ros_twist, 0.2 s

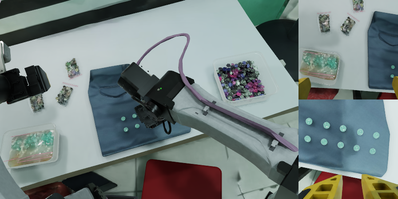R 252 67 141, 28 17 -95, 52 -85 0, 22. L 239 372 304, 43 19 -88, 38 -92 -1, 94. Camera 3 -3 725, 45 14 -88, 6 -99 -12

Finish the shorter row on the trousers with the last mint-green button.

right_twist: {linear: {x: -0.002, y: 0.003, z: 0.003}, angular: {x: 0.00, y: 0.00, z: 0.01}}
right_gripper: {position: 0.021}
left_twist: {linear: {x: 0.000, y: 0.000, z: 0.000}, angular: {x: 0.00, y: 0.00, z: 0.00}}
left_gripper: {position: 0.094}
